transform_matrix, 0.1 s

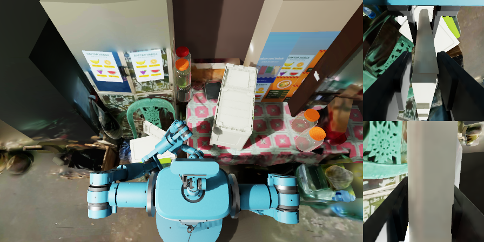R 474 182 134, 51 82 -27, -85 52 -3, 24. L 457 158 235, 21 31 -93, -86 52 -2, 24. Camera -147 24 1524, 49 3 -87, 2 -100 -2
right matrix: -0.120 -0.855 0.505 0.474 -0.245 0.519 0.819 0.182 -0.962 -0.025 -0.271 0.134; gripper: 0.024
left matrix: -0.472 -0.856 0.212 0.457 -0.799 0.517 0.308 0.158 -0.373 -0.024 -0.928 0.235; gripper: 0.024

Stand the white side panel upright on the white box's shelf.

right matrix: -0.147 -0.855 0.498 0.474 -0.228 0.519 0.824 0.185 -0.963 0.008 -0.271 0.140; gripper: 0.000
left matrix: -0.481 -0.857 0.186 0.462 -0.792 0.515 0.328 0.159 -0.377 0.010 -0.926 0.243; gripper: 0.000
